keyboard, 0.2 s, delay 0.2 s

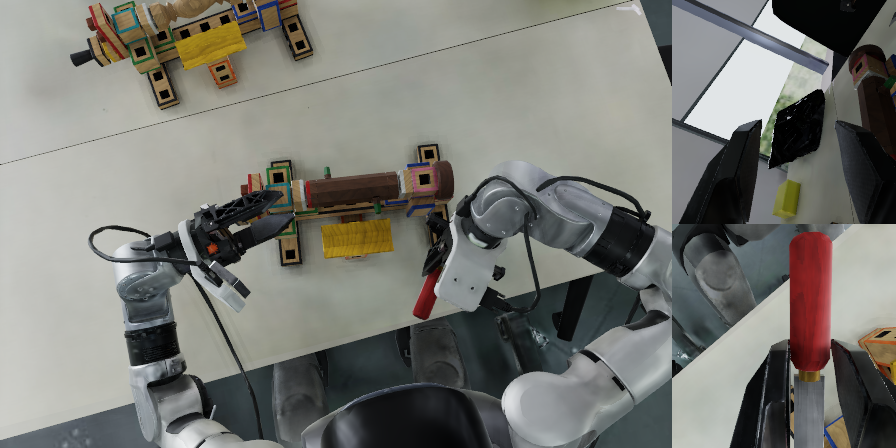R 127 705 55, -32 86 -40, -89 -14 43, 20. L -63 624 121, 91 -6 41, 21 92 -34, 42. Camera 834, 0 99 17, 100 0 0

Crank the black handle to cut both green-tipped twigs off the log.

R> a21 r6 s6 i1 q6 l1 x20 L> a24 f10 k1 q5 j3 x1
